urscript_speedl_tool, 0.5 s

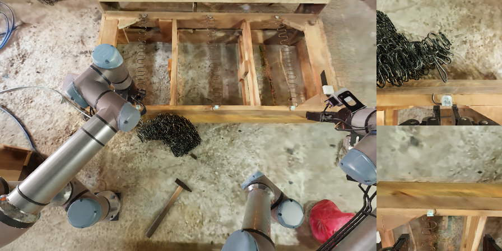R 495 633 233, -2 89 45, -100 -2 0, 88. L -235 751 339, 0 100 -1, -100 0 1, 17. Camera 1044, 1 96 28, 100 -1 0

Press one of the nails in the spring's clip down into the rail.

speedl(in_tool([0.000, 0.000, 0.000, 0.00, 0.00, 0.00]), a=5) # right
rq_move(0) # right
speedl(in_tool([-0.004, 0.003, 0.077, -0.01, -0.02, -0.02]), a=5) # left
rq_move(205) # left
